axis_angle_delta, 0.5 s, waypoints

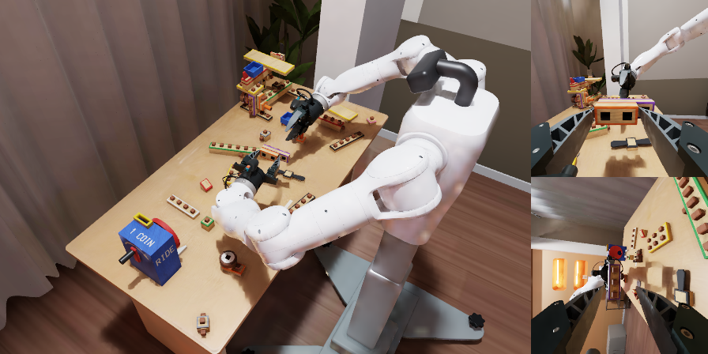R 456 -112 169, 14 97 -22, 8 -23 -97, 49. L 452 15 163, 14 -99 1, -99 -14 -5, 63. Camera -79 816 1036, 39 -58 -71, -83 -56 0

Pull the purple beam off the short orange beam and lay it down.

right position: -0.7 3.9 -0.4; rotation: 0.99 0.10 0.04 11.7; gripper: 5.0
left position: 0.0 0.0 0.0; rotation: -0.51 -0.18 -0.84 0.1; gripper: 2.2
